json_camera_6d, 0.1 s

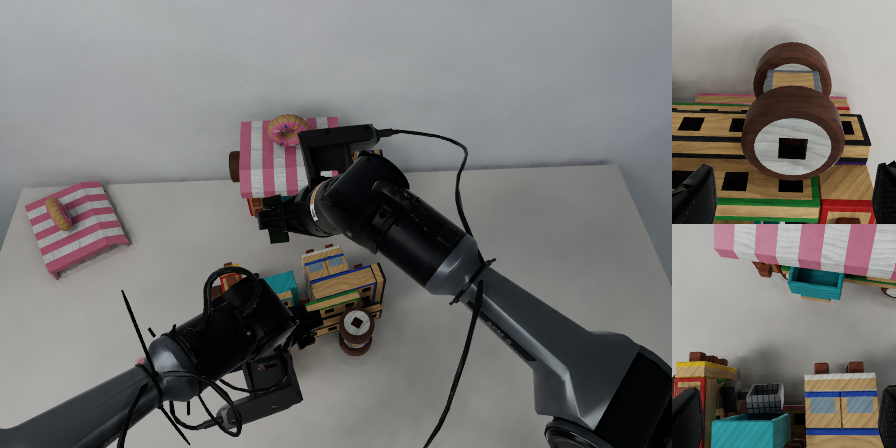R -37 -12 648, -28 5 96, 95 -16 28, 75. L -91 162 684, -6 33 94, -95 28 -16, 67. Camera 800, 0 -54 -84
{"right": {"position": [-0.037, -0.012, 0.648], "rotation": [-0.166, -0.986, 0.005, 0.946, -0.158, 0.284], "gripper": 0.075}, "left": {"position": [-0.091, 0.162, 0.684], "rotation": [0.316, 0.901, -0.296, -0.946, 0.278, -0.164], "gripper": 0.067}}

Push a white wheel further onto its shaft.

{"right": {"position": [-0.028, 0.016, 0.668], "rotation": [-0.216, -0.973, 0.080, 0.954, -0.193, 0.229], "gripper": 0.076}, "left": {"position": [-0.089, 0.168, 0.689], "rotation": [0.297, 0.903, -0.310, -0.952, 0.256, -0.168], "gripper": 0.068}}
